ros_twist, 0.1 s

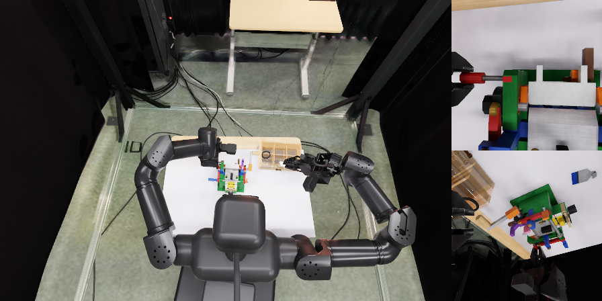R 403 -241 277, 31 71 -64, 34 55 77, 13. L 484 124 103, 0 0 -100, -100 4 0, 12. Camera -88 36 1337, 46 1 -89, 3 -100 1

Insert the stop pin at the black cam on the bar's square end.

right_twist: {linear: {x: 0.000, y: 0.000, z: 0.000}, angular: {x: 0.00, y: 0.00, z: 0.00}}
right_gripper: {position: 0.013}
left_twist: {linear: {x: 0.002, y: -0.014, z: 0.004}, angular: {x: 0.00, y: 0.00, z: 0.00}}
left_gripper: {position: 0.000}
